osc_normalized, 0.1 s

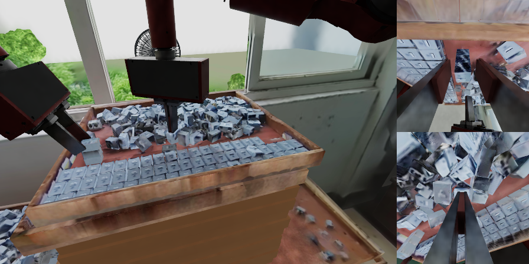R 471 -34 24, 0 0 -100, -56 -83 0, 0. L 441 153 32, 1 -41 -91, 100 4 -1, 33. Base. Head -14 30. Camera 85 -11 223, 85 -18 -49, -22 -97 -2

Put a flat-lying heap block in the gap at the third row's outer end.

[-0.002, 0.007, -0.002, 0.000, 0.000, -0.005, 1.00, 0.001, 0.012, 0.028, 0.000, 0.000, 0.000, 0.29, 0.000, 0.000, 0.000, 0.000, 0.000]
